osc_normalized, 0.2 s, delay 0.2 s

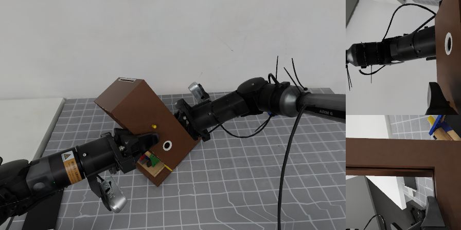R 316 54 185, -2 86 -52, -16 -51 -84, 34. L 231 93 285, 53 -83 -18, 70 55 -45, 21. Camera 11 38 597, 66 2 -75, 0 -100 -3

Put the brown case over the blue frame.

[0.003, 0.003, 0.000, 0.000, 0.000, 0.000, 1.00, 0.000, 0.000, 0.000, 0.000, 0.000, 0.000, 0.58]
